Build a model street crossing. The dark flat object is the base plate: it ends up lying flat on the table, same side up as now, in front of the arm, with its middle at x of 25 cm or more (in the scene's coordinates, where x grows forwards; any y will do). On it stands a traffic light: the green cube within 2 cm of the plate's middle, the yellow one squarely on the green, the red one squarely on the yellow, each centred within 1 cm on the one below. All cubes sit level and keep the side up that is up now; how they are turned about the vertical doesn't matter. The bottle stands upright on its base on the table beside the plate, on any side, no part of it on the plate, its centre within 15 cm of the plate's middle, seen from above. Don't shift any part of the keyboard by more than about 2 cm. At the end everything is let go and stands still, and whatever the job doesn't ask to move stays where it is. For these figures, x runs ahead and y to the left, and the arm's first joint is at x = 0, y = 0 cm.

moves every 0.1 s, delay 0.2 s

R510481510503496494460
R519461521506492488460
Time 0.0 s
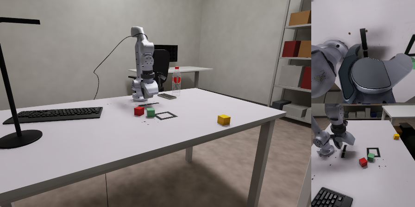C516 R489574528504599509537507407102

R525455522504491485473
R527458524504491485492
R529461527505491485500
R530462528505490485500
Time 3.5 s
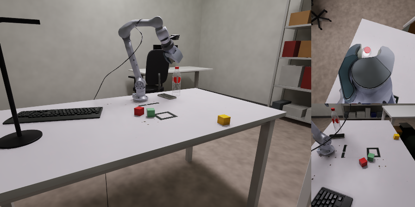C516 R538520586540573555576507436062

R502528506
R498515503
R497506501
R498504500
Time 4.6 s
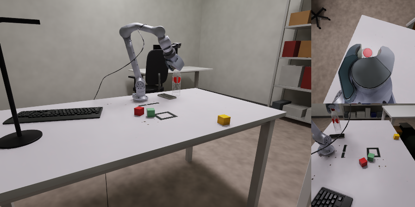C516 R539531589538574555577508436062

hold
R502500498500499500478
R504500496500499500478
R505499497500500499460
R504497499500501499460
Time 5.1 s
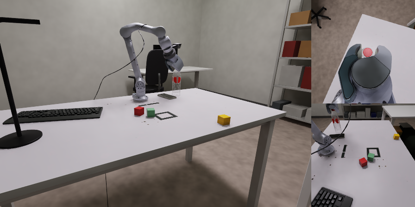C516 R539532588536575556577509437043

R502497500500500499469
R501497500500500499469
R502497500500500499469
R502489500
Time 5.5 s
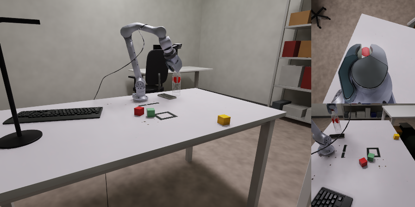C516 R540532588537575555577509436032

R502481500
R499468485500508499490
R496458471500516500490
R495455461499519499490
R495459457499519499490
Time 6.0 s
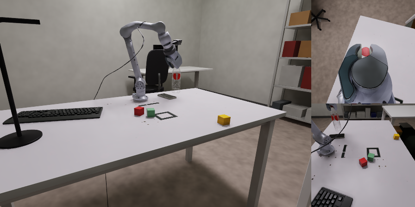C516 R539521582542575551569510429032

R498476473499512499490
R501491491499504499490
R500498499
hold
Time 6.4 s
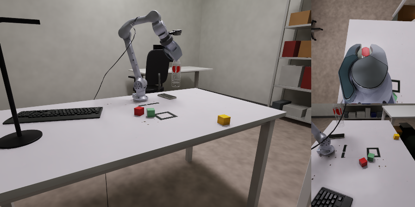C516 R537511572550576543556509418032

hold
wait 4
R505501493500503500490
R518504475499512501490
R532509448499524502490
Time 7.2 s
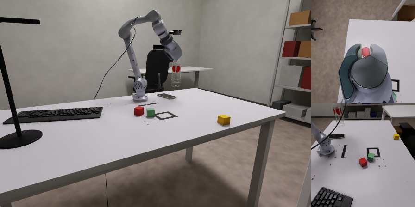C516 R538510571550576542556509417032

R540513421499533502490
R538517395499541503490
R526520375499547503490
R509519362499551501490
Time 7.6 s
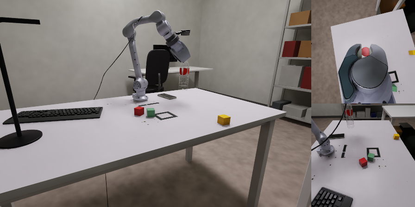C516 R553515540561578515513508401032

R489519358499552499490
R470519363499550498490
R455517378499545497490
R449514399498538497490
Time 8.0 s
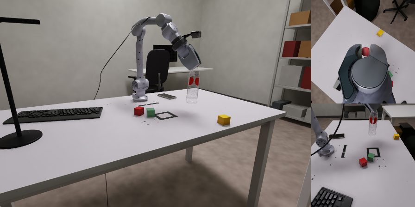C516 R551522483555577468443507418032

R453511426498530497490
R469507457499518498490
R486504485500506499490
R497501497
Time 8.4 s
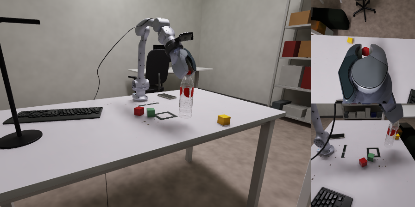C516 R534527451540574446414508449032

hold
hold
hold
R500507501
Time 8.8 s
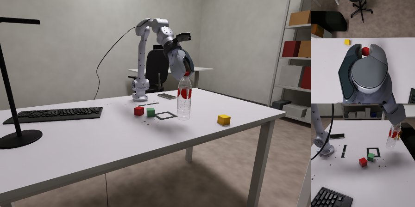C516 R533527451540574445414509450032

R500513501
R499512502
R499507502
R499506501
R499506501501500501514
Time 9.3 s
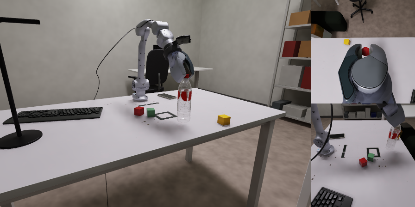C516 R534529450540573445414509450032

R499504501501500501509
R500503501500500500507
hold
R499502502
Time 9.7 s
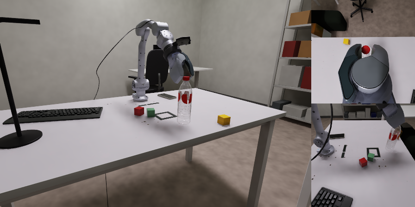C516 R533530450540573445414509450040

hold
R502497502500501500511
R504494503500501500511
R504477502500500500540
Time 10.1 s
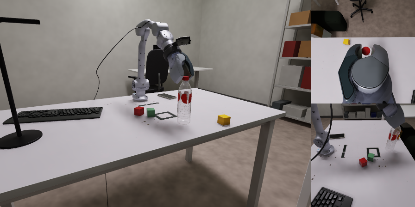C516 R533531451539574445414509450044

R503460499499499500540
R503460496498493503539
R502471497499486506520
R501485496500491504508
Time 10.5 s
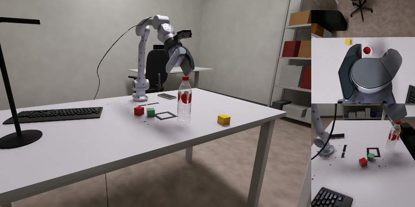C516 R534520452539576448416506446094

R500493495
R501498498
R501498498
R501498498
